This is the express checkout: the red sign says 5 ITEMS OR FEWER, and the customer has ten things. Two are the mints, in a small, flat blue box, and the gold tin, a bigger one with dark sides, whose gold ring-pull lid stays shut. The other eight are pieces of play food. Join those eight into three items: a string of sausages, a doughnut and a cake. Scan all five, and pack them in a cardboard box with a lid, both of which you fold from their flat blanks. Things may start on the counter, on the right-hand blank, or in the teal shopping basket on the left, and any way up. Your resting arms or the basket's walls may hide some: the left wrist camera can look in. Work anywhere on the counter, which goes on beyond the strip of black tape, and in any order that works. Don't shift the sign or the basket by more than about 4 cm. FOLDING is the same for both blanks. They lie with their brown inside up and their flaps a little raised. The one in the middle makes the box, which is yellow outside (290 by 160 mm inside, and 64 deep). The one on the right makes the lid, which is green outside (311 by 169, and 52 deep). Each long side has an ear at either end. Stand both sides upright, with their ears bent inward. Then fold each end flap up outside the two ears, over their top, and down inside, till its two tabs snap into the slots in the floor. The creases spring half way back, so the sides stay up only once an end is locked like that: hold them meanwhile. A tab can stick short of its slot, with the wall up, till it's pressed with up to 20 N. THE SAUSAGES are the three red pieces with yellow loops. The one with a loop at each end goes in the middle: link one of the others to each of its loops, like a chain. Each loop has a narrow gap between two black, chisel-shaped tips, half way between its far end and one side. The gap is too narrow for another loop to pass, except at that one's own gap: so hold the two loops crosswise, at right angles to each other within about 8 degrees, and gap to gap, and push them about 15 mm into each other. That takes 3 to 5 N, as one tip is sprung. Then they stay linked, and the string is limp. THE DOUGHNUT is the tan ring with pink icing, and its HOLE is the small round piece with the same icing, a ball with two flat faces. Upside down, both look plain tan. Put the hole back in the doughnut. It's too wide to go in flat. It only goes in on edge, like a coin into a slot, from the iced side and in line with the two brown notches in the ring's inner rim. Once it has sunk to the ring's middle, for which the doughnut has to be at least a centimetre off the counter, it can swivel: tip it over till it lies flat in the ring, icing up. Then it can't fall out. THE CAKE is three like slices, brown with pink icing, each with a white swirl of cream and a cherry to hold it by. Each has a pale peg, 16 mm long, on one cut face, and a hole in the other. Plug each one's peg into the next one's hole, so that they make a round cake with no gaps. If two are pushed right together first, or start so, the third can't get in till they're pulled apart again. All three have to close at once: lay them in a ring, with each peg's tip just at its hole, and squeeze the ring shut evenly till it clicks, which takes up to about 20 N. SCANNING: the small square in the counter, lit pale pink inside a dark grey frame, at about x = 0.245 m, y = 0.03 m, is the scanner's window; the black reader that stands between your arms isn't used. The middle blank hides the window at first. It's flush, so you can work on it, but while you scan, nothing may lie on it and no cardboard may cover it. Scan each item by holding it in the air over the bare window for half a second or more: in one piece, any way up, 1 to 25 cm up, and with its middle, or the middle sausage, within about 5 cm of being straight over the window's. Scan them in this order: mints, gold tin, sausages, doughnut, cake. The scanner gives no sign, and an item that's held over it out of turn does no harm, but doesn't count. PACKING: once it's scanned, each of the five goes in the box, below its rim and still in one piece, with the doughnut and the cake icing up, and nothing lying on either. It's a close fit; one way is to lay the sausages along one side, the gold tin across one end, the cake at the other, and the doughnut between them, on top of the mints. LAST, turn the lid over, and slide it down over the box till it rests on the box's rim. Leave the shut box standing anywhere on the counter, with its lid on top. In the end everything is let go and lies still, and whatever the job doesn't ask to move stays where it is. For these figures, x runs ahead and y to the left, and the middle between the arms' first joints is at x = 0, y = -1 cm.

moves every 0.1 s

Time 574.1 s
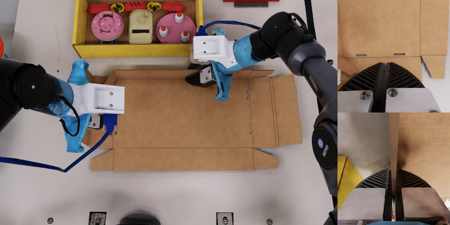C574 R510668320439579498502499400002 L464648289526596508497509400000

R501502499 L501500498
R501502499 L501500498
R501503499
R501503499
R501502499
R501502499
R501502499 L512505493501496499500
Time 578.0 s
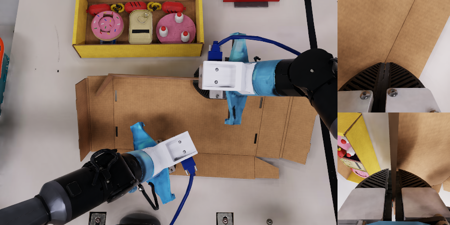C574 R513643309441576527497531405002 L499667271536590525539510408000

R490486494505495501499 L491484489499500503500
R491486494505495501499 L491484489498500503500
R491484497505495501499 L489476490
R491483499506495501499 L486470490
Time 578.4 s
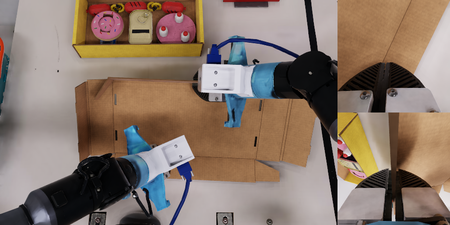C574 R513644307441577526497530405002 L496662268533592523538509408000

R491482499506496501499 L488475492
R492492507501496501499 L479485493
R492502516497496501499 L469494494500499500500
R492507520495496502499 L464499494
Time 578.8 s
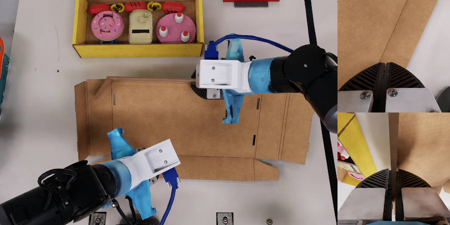C574 R512647309441578521498525403002 L489654265534591524539510408000

R493512521494496501499 L459503494498498502500
R494514521493497501499 L457503495498498502500
R494511520494497501499 L461503495498498501500
R495512518494497501499 L460503494498497501500
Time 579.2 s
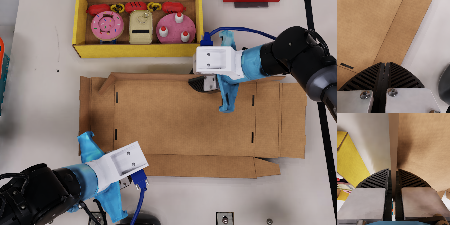C574 R512658314440580510499512401002 L476654263532592523541509409000

R495512517495497502499 L458504494498496501500
R495509516496498502499 L461504494499496501500
R496504514498498501499 L464504495499495501500
R495498512500498501499 L469503495499495500500
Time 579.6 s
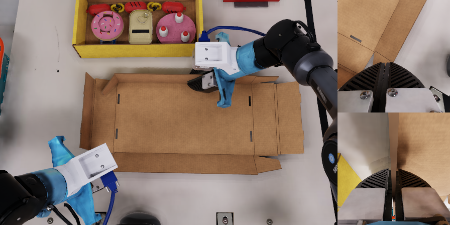C574 R512666316440580501500501400002 L463654262530592524546508412000

R495493511502498501499 L473503496498495500500
R495491511503498501499 L478503496498496500500
R496490511504499501499 L483504496499497500500
R496490511504499501499 L486504496
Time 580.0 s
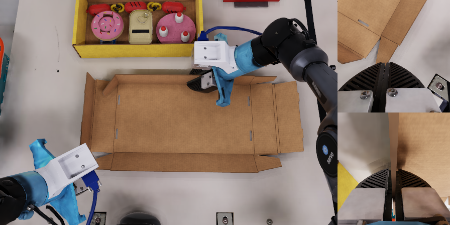C574 R512668316440580498500498400002 L456654261529592525550508414000

R496488511505499501499 L490504497499498500500
R496491511504499501499 L494503498
R496494511503499501499 L497503498
R496496511502499501499 L499503499
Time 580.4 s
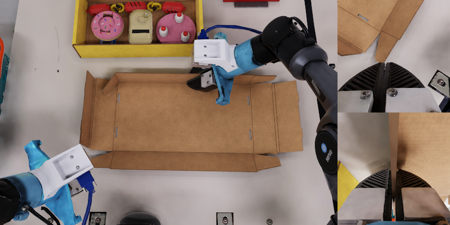C574 R511668317440580497499496400002 L455654260529592525551508414000

R496499510 L499503499
R496500509502498501499 L499503499
R496500508503497501499 L499503499
R496499508503498500499 L499503499
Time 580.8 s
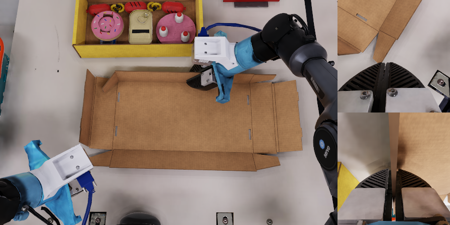C574 R511668318439579496499494400003 L455654260529592525551508414000

R497500508504498500499 L499503499
R496500508504498500499 L499503499
R496500507504498500499 L499502499
R497500507504498500499
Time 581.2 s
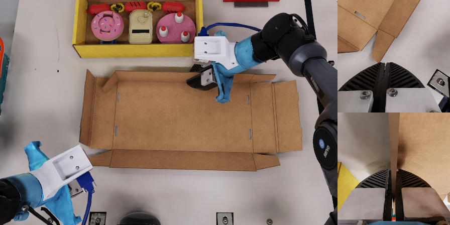C574 R511668318439579496499494400002 L454655260529593524551507414000

R497500507504498500499
R496500507504498500499
R496499507505498500499
R497500507504498500499
R496500507504497500499
R496499507504497500499
R497499507504498500499
R497500508505498500499
R497500508505498500499
R497499505505498500499 L498513503500501500500
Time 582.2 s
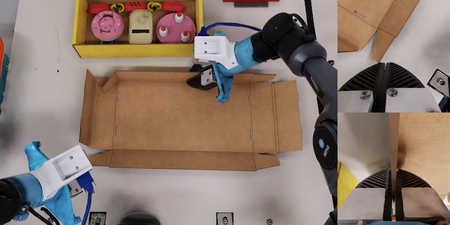C574 R511668318439579496499494400002 L454655260529593525551507414000

R498499503504497500499 L494527504500502500500
R498499503504497500499 L493537505500503501500
R498499504504497500499 L493541505500504501500
R498499504505497500499 L500526507
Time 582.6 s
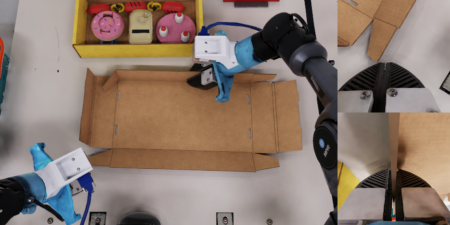C574 R511668318439579496499494400002 L452666261530593524548507413000

R497500503504497500499 L507511509
R497500503504497500499 L509495512
R497499503504497500499 L510487513
R497500503504497500499 L510482514
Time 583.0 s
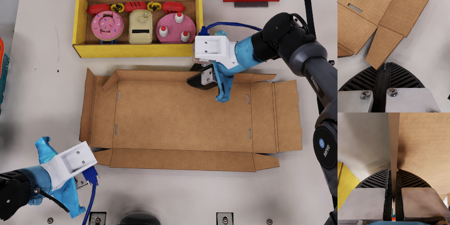C574 R511668318439579496499494400002 L454665265530592525549508413000

R497500503504497500499 L510482513
R497500503504497500499 L511484512
R497500503504497500499 L512486512
R497500503504497500499 L514489513
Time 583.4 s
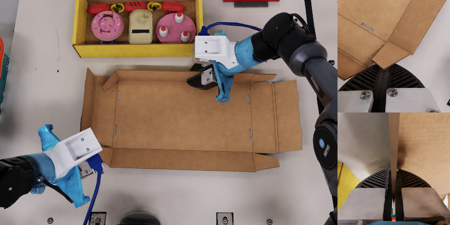C574 R511668318439579496499494400002 L458659269530592525549508413000

R497499503504497500499 L515490515
R497499502504497500499 L510494510
R497499502503497500499 L506497506
R497499502503497500499 L496499494499500501540
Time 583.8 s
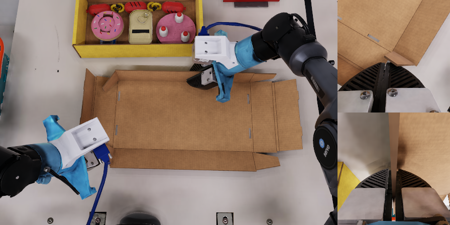C574 R511668318439579496499495400002 L460657272530592525549507413005

R497499501503498500499 L489499485499499502540
R497499502503498500499 L489499485499499502540
R497500501503498500499 L489494489498495505540
R497499501503498500499 L491490493499492507540
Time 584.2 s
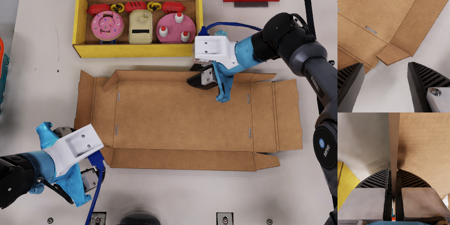C574 R511668318439579496499495400002 L458656269527593525551508415066

R498500501503498500499 L491487496499490507537
R497499502503498500499 L492486499501490507521
R497499502503498500499 L494487500501492505508
R497499501503498500499 L494488500501493505500
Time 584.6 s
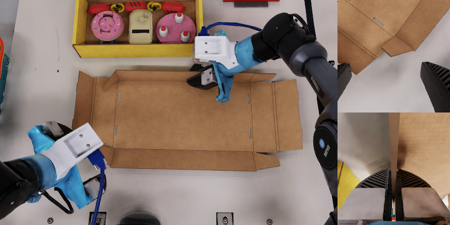C574 R511668318439579497499495400002 L455652268518594528559512420095

R497500501503498500499 L495489500501494504500
R497499502503498500499 L495489500501494505500
R497499502503498500499 L496488501501495504500
R498499502503498500499 L497491501501496503500
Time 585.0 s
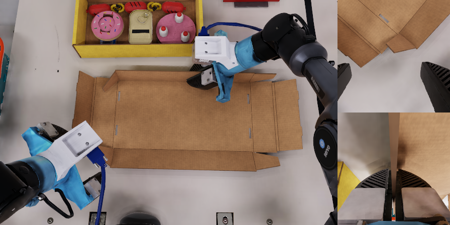C574 R511668318439579497499495400002 L454650268513595529563514424095

R497499501503498500499 L498494501
R497499501503498500499 L499496501
R497500501503498500499 L499496501
R497499502502498500499 L500496501
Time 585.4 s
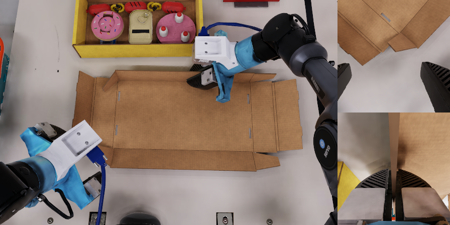C574 R511668318439579497499495400002 L454649268512595529564515425095

R497499502502498500499 L500497501
R497499501502498500499 L500497501
R497499502503498500499 L500498501
R497499502503498500499 L500498501
R498500502502498500499 L500498501
R498500502502498500499 L500498501
R497499501502498500499 L500498501
R497499502503498500499 L500498501
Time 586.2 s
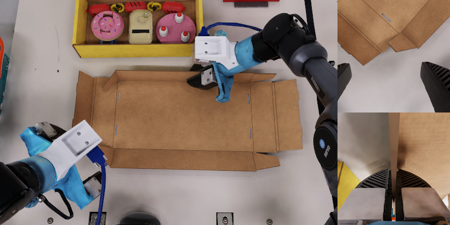C574 R511668318439579497499495400002 L454649268511595530564516425095

R497500502502498500499
R497499501502498500499
R497499501502498500499
R497499502503498500499
R497499502502498500499 L493509505500502494500
R497500502502498500499 L487519509500504487500
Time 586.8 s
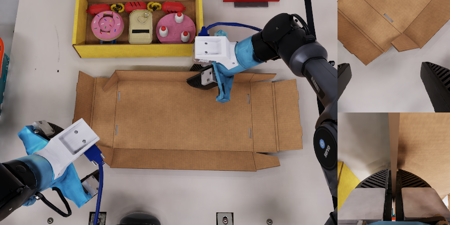C574 R511668318439579497499495400002 L452650269514594530564514425095

R497499501502498500499 L488529509500505485500
R498499502503498500499 L494533506500506485500
R497499502503498500499 L503530503500504489500
R497499502502498500499 L508530502499502494500
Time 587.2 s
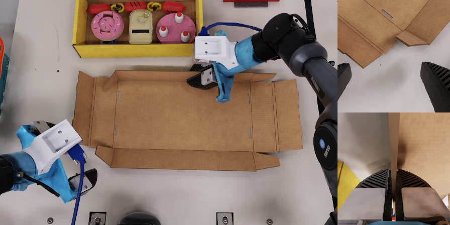C574 R511668318439579497499495400002 L450659270530591528561504421095

R497499501502498500499 L514522500501500499500
R497499501502498500499 L516514499503499502500
R497499502503498500499 L515507496507499507500
R497499502502498500499 L511505494510498511500
